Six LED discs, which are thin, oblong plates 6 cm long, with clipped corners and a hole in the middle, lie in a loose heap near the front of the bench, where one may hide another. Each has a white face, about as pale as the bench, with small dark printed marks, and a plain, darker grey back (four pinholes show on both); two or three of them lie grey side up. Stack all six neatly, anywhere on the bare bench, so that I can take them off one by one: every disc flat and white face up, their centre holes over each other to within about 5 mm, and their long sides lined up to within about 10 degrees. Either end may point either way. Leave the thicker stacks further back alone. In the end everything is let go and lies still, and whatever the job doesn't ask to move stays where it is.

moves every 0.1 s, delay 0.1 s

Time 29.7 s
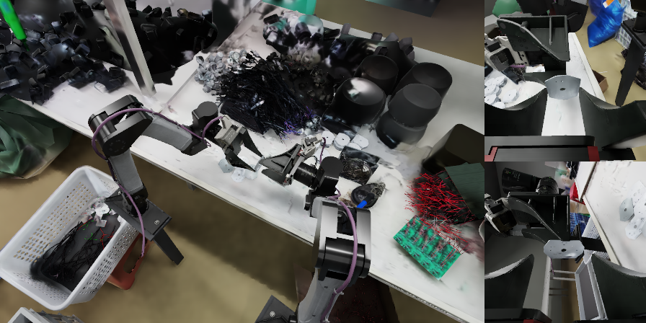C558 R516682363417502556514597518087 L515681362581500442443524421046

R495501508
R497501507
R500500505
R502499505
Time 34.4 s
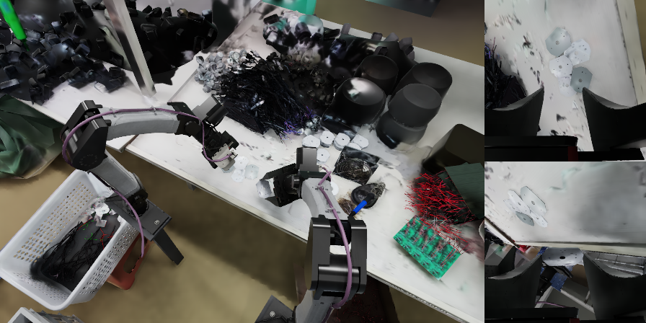C558 R521710356466586538528548417061 L491702382555582489430539441058

R507516506483512485490 L490522511510503524500
R507516506483512484490 L490522510510503525500
R507517506483512484490 L491523510509503525500
R507517506484512483490 L491523510508503525500
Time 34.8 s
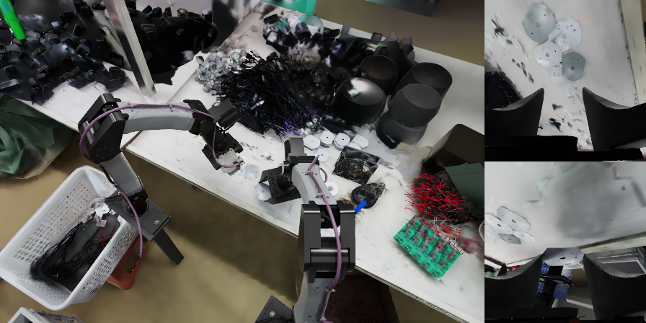C558 R521715355479596519525524406061 L488708385533594495420525445058

R508517506485511483490 L491523508508503525500
R508515505486510484490 L492522507507503524500
R508511505491508487490 L494518504506502519500
R507510505496506490490 L497515502504501512500
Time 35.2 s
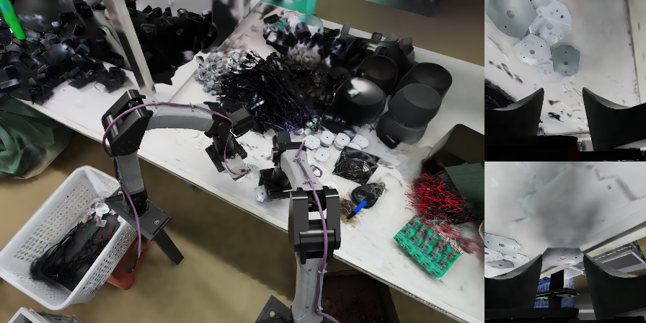C558 R521720355493600500518501402061 L486713388510600501415509448058

R506509504500504493490 L498512499502500506500
R504509502500502495490 L498511496501500504500
R503511500500501496490 L498513494500500504500
R502513499500501496490 L498515493499500504500
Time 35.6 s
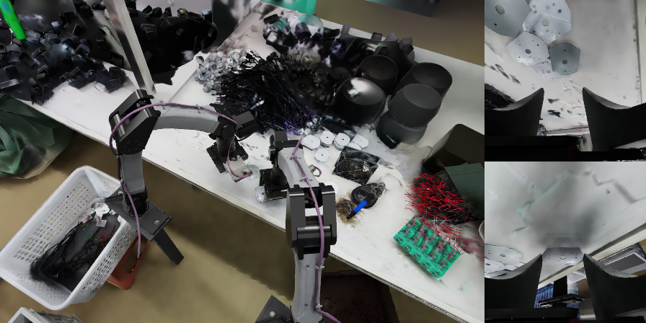C558 R522722356497600498515498401061 L485715389505600505414506449058

R501514498500500496490 L497517492499500504500
R502513495498500496490 L496516492498500505500
R503512493497500496490 L494516491498501505500
R504510493498501496490 L493515492498501505500
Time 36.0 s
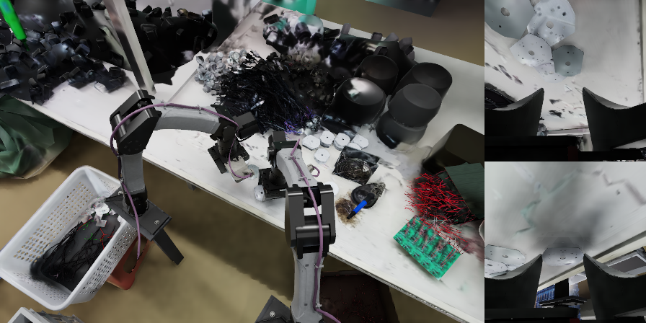C558 R521724358497600500515500401061 L486715389506600505415508449058

R505508494498501496490 L493514492498500505500
R504508494498501496490 L493514492498501505500
R504507494499500496490 L493514492498501505500
R504506495499500497490 L494512493498500505500
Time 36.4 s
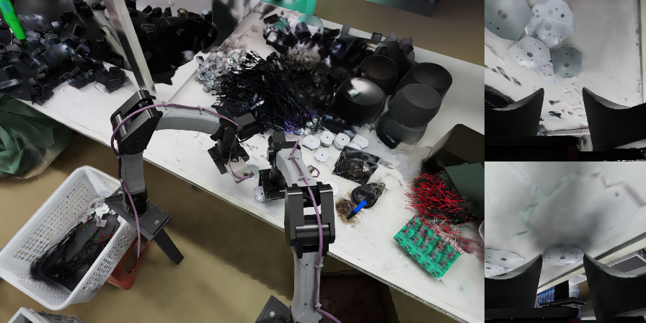C558 R521725357498600499514499401061 L486716389504600505414506449058

R503504497 L496508496499500503500
L498504498
hold
hold
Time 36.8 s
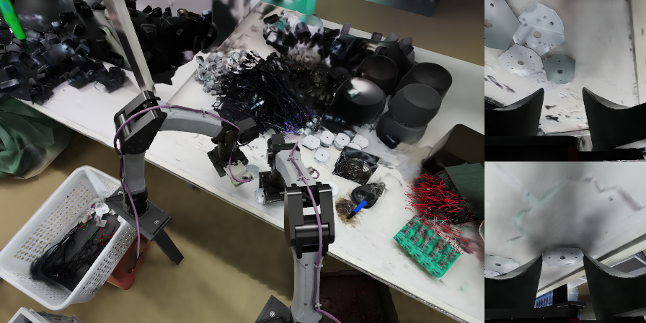C558 R522726356500600498515498401061 L485719387501600504414503449058

hold
L502505498500499499500
L503510497
L502512495499498500500
L501510496
